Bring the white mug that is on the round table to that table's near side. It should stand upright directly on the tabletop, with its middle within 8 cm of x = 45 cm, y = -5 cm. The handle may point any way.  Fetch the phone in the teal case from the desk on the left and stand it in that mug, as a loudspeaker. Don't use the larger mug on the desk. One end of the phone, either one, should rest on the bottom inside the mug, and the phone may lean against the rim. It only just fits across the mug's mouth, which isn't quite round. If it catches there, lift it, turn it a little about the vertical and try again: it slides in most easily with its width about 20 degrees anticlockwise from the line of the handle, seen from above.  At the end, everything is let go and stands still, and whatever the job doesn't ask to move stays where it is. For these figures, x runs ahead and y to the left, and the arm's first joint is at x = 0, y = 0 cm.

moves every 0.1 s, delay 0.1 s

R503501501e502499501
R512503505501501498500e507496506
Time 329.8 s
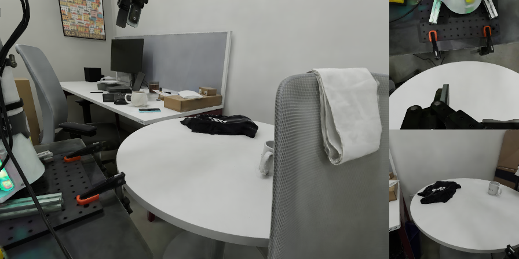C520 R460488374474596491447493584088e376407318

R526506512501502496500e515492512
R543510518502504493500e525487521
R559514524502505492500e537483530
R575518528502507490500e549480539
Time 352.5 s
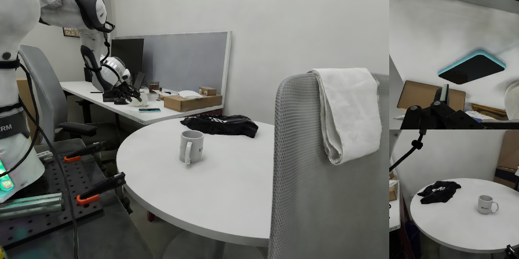C520 R415569556546573551417514554088e403469421

R507504506503501496500
R509504504503501496500
R509505503503501497500
R509505502502501497500
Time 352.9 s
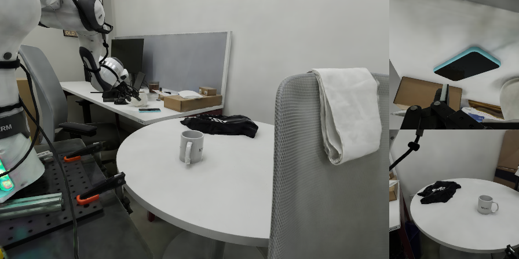C520 R414568557547571553417515554088e401470421

R508505502502501497500
R507505502502501497500
R507505502502501497500
R507506502502501497500
R507506502502501497500
R507506501502501497500
R507505501502501497500
R507505501502501497500
R507505501502501498500
R507505501502501498500
R507508502502498497460
R506511503502495497460
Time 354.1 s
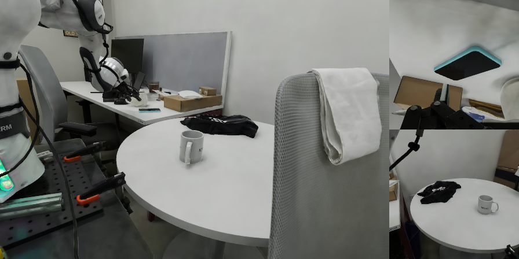C520 R414568558547571553417515554086e401471421

R505513504502492497460
R504516504502490498460
R504517504502489498465
R504517504502488498475
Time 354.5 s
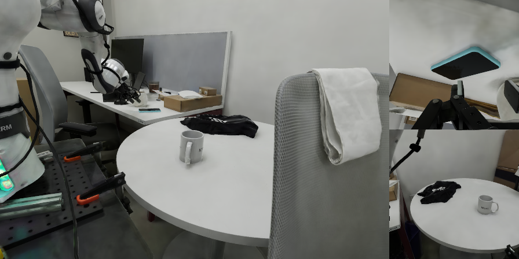C520 R414570558545569556414516549051e402471421

R503517503501488498485
R503517503501488499494
R502516503501488499500
R503516504501487498500
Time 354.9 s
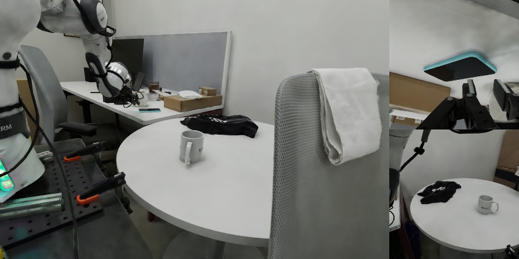C520 R414573559540568561410517541030e403473421

R504516505501488498500
R504517505501489498500
R505518506501492499500
R506518506501494499500
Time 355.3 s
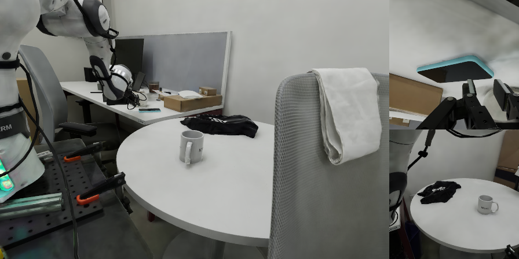C520 R414575560535568564407517533030e405475422

R505515505501496499500
R505515505501497499500
R505515505501497500500
R506514505501497500500
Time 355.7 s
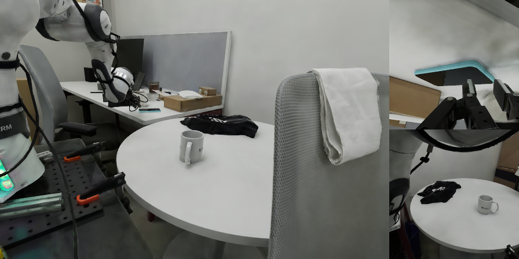C520 R414578561535568565407518531030e405479422

R507515505
R507516505
R506516505
R505514504
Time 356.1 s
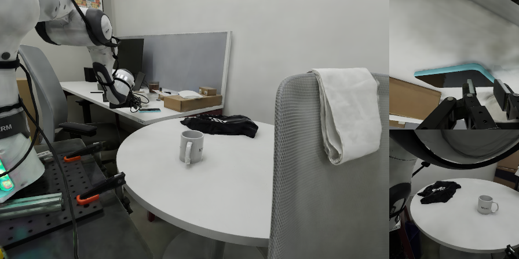C520 R416579561535567565407519530030e406482422

R504512502
R503510502
R502509501
R502508501
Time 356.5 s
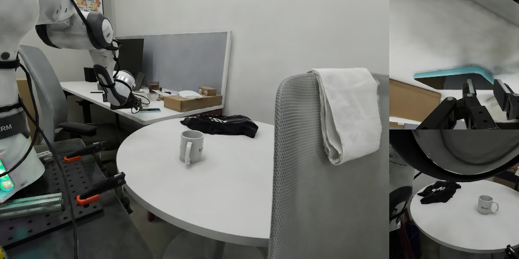C520 R416580562535567566407519530030e407484422

R502509500
R502509500
R502509500
R502509500
R502509500
R502510500
R502510500
R502509500
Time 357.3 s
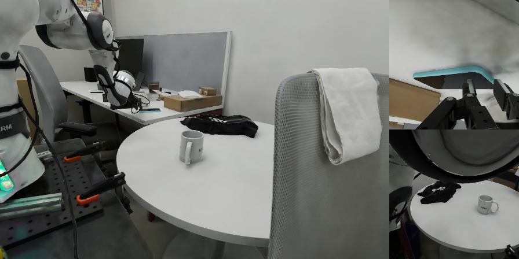C520 R416581562534567566406519530030e407484422

R501507500
R501505500
R501504500
R501503500
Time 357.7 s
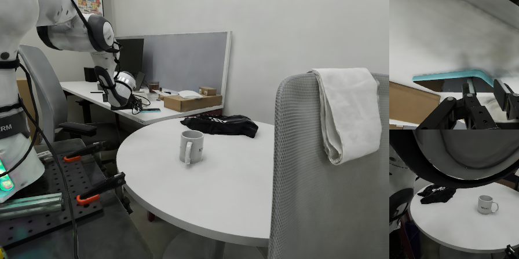C520 R417582562534567566406518530030e407486422

R500503500
R500503500
R500503500
R501502500
R501502500
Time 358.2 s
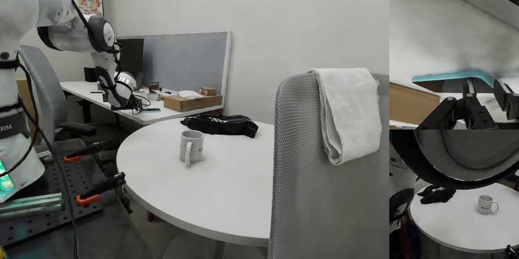C520 R417582562533567566406518529030e408486421

R500502500
R500502500
R500502499
R500502499
R500502499
R502503500
R504504500
R506504501
R507504501
R507504502
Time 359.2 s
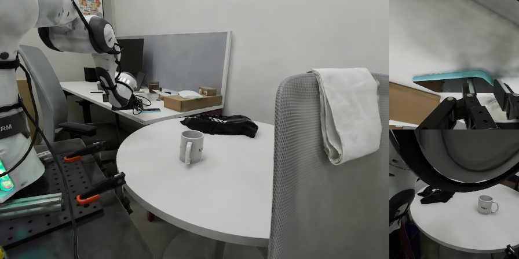C520 R417582563533567566406518529030e408487421

R507504502
R505504501
R504505500
R503505499
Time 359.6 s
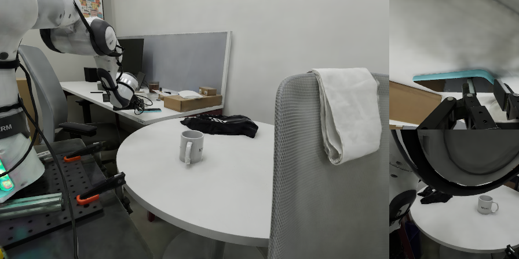C520 R419582564533567567406518528030e409488421

R502505499
R501504498
R501504498
R501504498
R501504498
R501504498
R501504498
R501504498
R501504498
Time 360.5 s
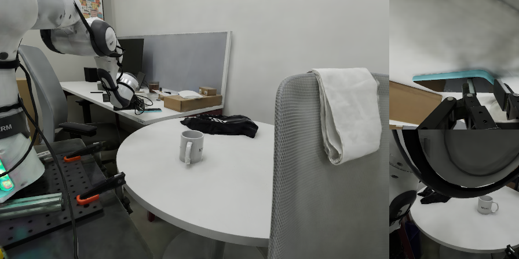C520 R419582564533567567406518528030e409489421

R501504498
R503504496
R504504494
R505504493
R507504491
R508504489
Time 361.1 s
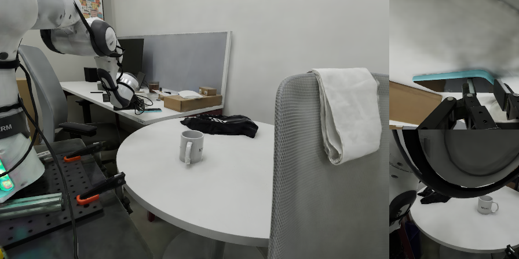C520 R419582564532567567406517528030e409489421

R509504487
R510504485
R510504483
R511504481
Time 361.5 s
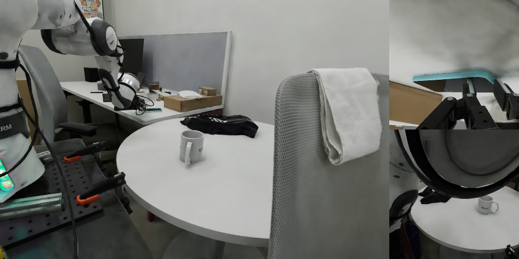C520 R420582564531566568405516528030e410488421

R511504480498502499500
R511504479498503499500
R511504479497503499500
R511504479497503499500
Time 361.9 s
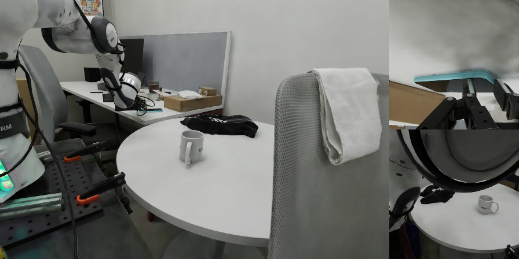C520 R422582562531566568405516528030e410487421

R511504479497502499500
R512504478498502499500
R512504478498502499500
R513504478498502499500
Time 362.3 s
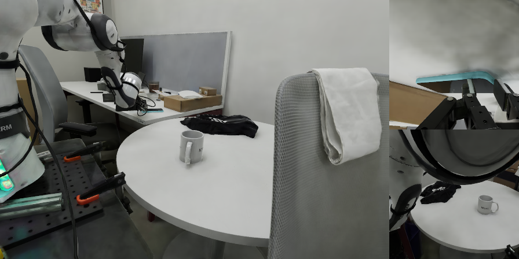C520 R423582561532566568405516528031e411485421

R513504479497503499500
R513504479497503499500
R513504479497503499500
R513504478498502499500
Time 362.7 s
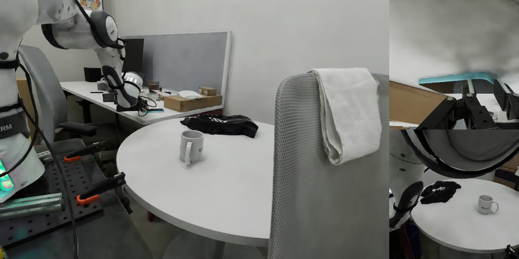C520 R425582560532566568406516529031e411483421

R513503479498502499500
R513500481
R513500480498502498500
R513500480498502498500
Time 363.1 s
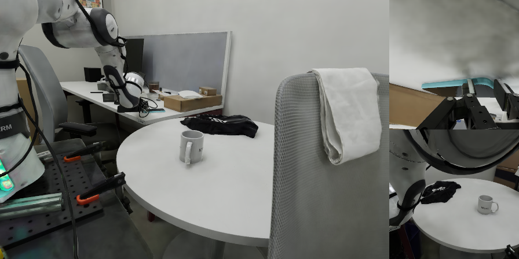C520 R427583558532566567406516529031e411482421

R514500480498502498500
R511495481498502499500
R508491483498502499500
R505486484498502499500
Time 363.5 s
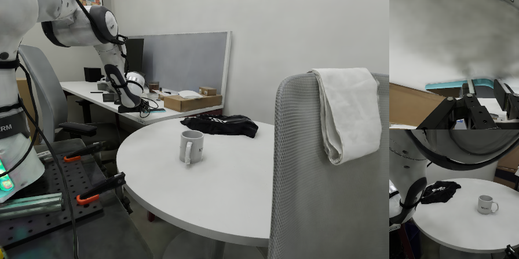C520 R428583557533566567406517529031e411481421

R502482486
R500477489
R499473492
R498473495499506499514
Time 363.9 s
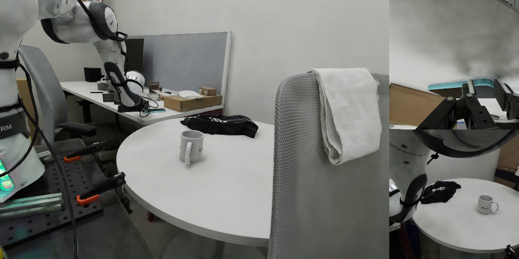C520 R428582555533567566406517530031e411478421

R499475496499511500514
R499479498499515500525
R498483499498517499516
R498485499498517499529
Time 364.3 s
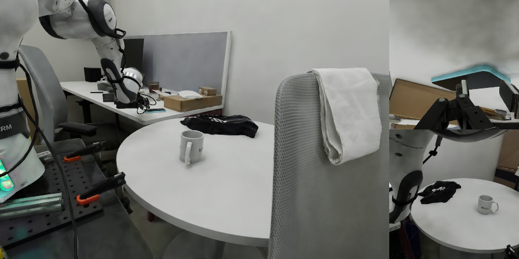C520 R428578557537567564409515538049e410476421

R498484502498516499522
R500484503499513499512
R501484506500513498518
R502485507500514498514
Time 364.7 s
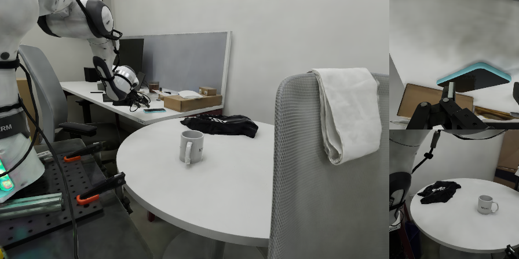C520 R427577557545569556415514550075e407476422

R501488508500512498512
R499490507500508498500
R500492506501504498500
R501492504501502498500
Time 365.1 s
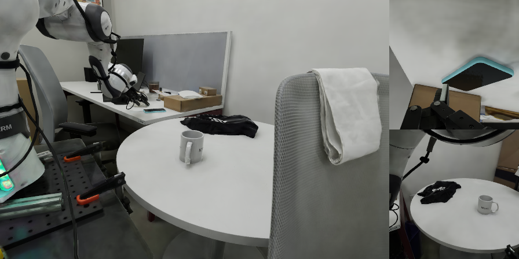C520 R427575558550570551420514558088e406478422

R502491503501502497500
R502490503501502497500
R502489503501502497500
R502489503501502497500
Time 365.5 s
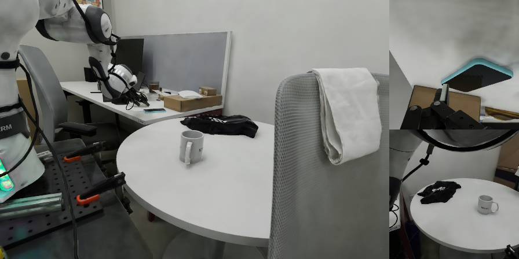C520 R427576558550570551420514559088e406479422

R502489502500502497500
R502489502500502497500
R502489502500502498500
R501490502
R501490502
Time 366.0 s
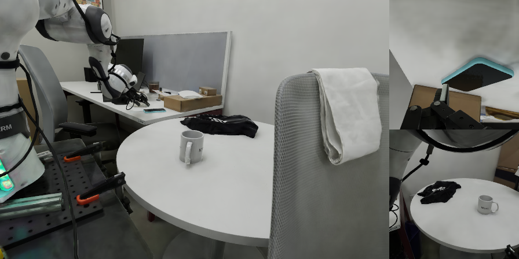C520 R427576558550570551420514559088e406479422

R501490502500502497500
R502492505502499497500
R503494509504496496500
R503496512505493495500
R504496515507491494500
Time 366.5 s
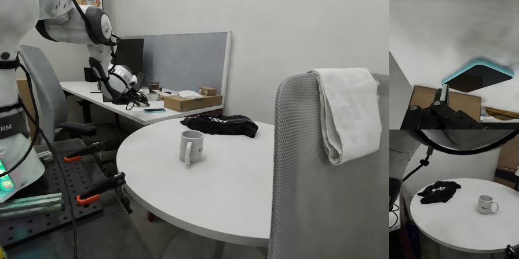C520 R427576559550570551420514558088e406480422

R503496517508490494500
R503496518509490494500
R502495518509490494500
R502495519509490495500
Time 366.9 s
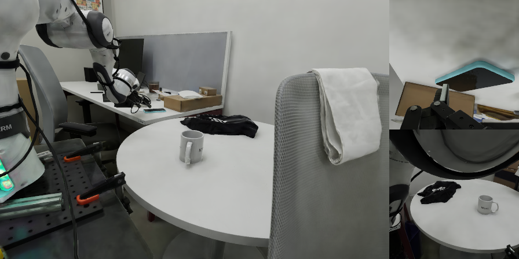C520 R428579561547566558415515551088e407484422

R501494518510490495500
R501494518510490495500
R501496516509492496500
R501497516507494497500
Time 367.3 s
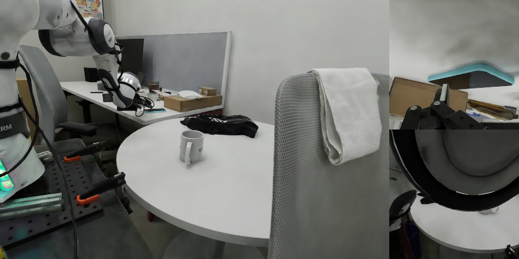C520 R429581564543562566411516544088e408490421

R500497515506497498500
R501497514505497498500
R501496512504498498500
R502497511503498499500
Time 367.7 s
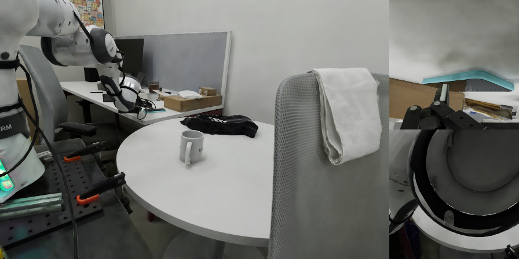C520 R429583566542559569410516542088e409497420

R503497511503499499500
R503499509
R503498507
R503498504502501498500
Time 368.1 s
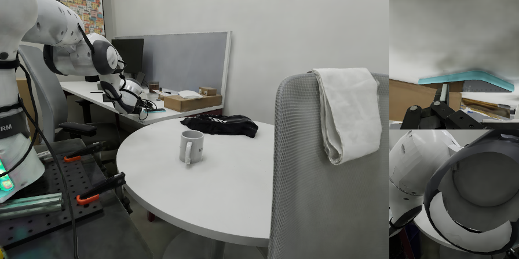C520 R429584568540559570409514540088e410505418

R502498502501501498500
R501498501501502497500
R501498501
R501498501
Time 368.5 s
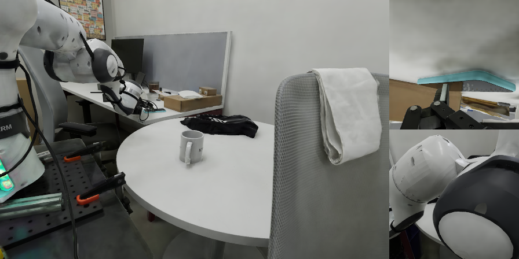C520 R430584569540558571409514540088e411510416

R501498500e498501500
R501498500e498498501
R501498500
R501498500
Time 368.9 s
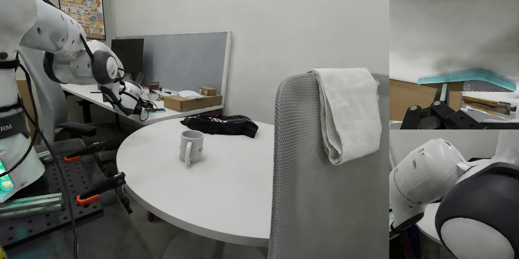C520 R430584569540557571409513540088e411511416

R501498500
R501498500
R501498500
R503499499
R506501499
R509501497
R511502496e505482506
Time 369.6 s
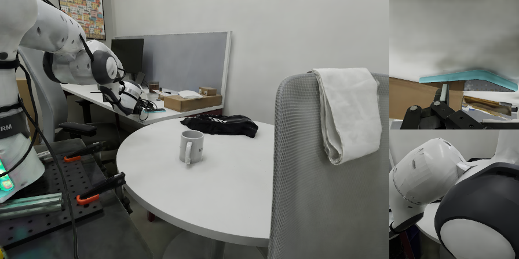C520 R430583569542557571410515541088e410511416

R513502493500504500500
R515503491499507500500
R514503488498510500500
R514502487498512500500
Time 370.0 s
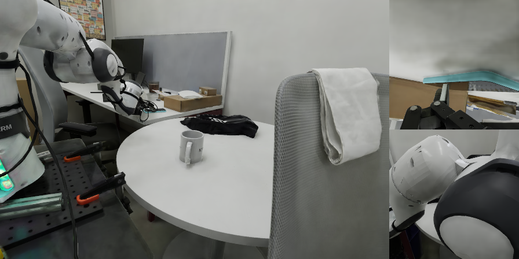C520 R432584568544556570411514544088e410509416

R514502485498513500500
R515502484498513499500
R516502483498512499500
R517502483498510499500
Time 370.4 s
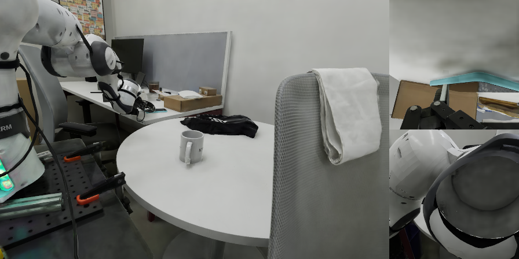C520 R434584566551556565417514553088e409505418

R518502483498507500500
R519502483498504500500
R520502482498503500500
R519502482498502500500
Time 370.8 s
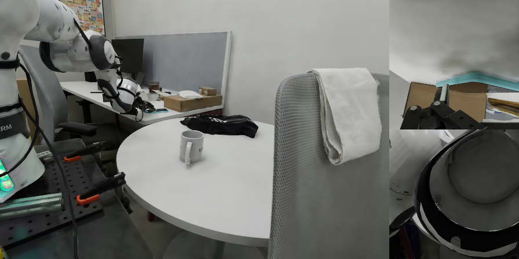C520 R436584564555556562420514558088e408501419

R518502481
R516502481
R515503481
R515503481
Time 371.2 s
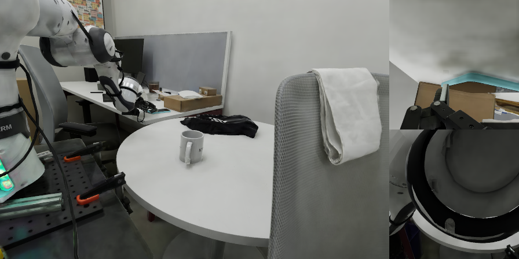C520 R440583562556555562421516559088e408496420

R515503480
R515503480
R514503479
R514503478
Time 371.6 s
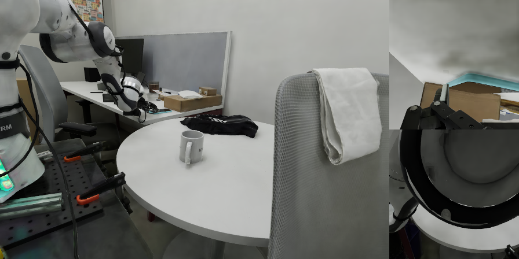C520 R442583560557555562421516559088e408492421

R514503478498501502500
R514503477498501502500
R514503477498500502500
R515503477498500502500
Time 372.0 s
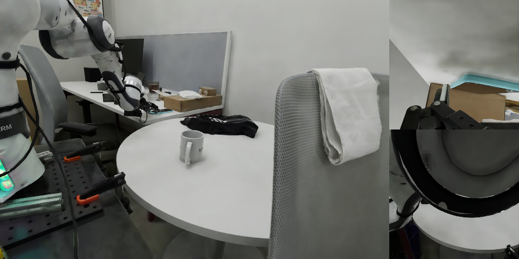C520 R444583558557554562421516559088e408489421

R512498479497500503500
R509494482497501503500
R506489485497501503500
R503484488498500503500
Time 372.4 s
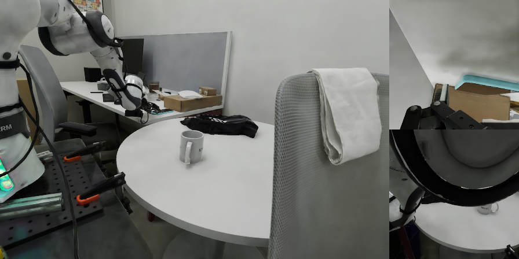C520 R446583556557555561421517559088e408486421

R501479490499500503500
R500475492499500503500
R499476493496499508500
R499479492494498512500
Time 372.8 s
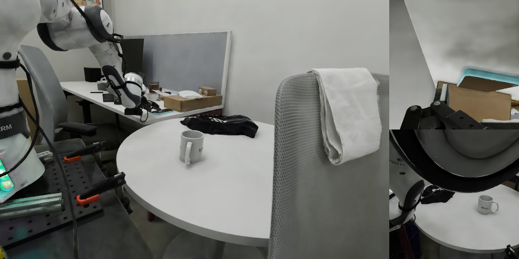C520 R446581555557555561421517559088e408482422

R499483491491497516500
R500485490490497518500
R500486490490497519500
R497486490490497520500
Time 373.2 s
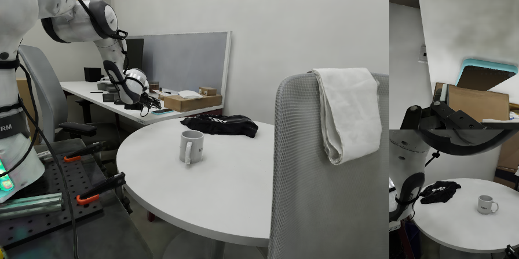C520 R446578555550565557419513557088e412478421

R495487491490496520500
R492486491491496519500
R493488492494497514500
R494489492496498508500
